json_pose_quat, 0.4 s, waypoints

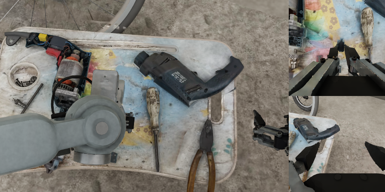R 410 -205 148, 79 13 -60, 15 -99 -1, 92. L 416 130 66, 34 -5 -94, -12 -99 1, 14. Camera 117 71 960, 37 0 -93, -1 -100 0
{"right": {"position": [0.410, -0.205, 0.148], "rotation": [0.039, -0.891, -0.063, -0.448], "gripper": 0.092}, "left": {"position": [0.416, 0.130, 0.066], "rotation": [0.013, 0.983, -0.058, 0.173], "gripper": 0.014}}

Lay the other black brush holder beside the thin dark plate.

{"left": {"position": [0.361, 0.162, 0.061], "rotation": [0.012, 0.984, -0.054, 0.170], "gripper": 0.009}}
